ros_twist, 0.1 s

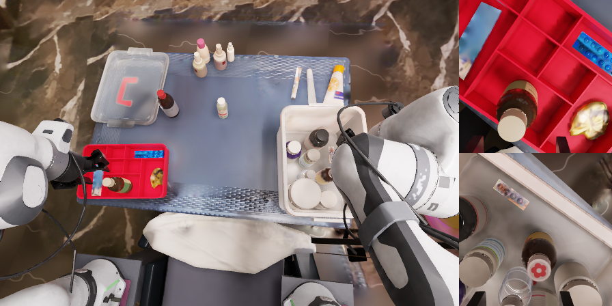R 424 -376 225, 1 0 -100, -77 -63 0, 55. L 334 320 201, 0 -1 -100, 66 -75 1, 55. Camera 264 -94 862, 24 6 -97, 9 -100 -4

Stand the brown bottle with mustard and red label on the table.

right_twist: {linear: {x: -0.001, y: 0.000, z: -0.072}, angular: {x: 0.03, y: 0.00, z: -0.04}}
right_gripper: {position: 0.055}
left_twist: {linear: {x: 0.003, y: 0.000, z: 0.000}, angular: {x: -0.03, y: -0.02, z: 0.00}}
left_gripper: {position: 0.055}
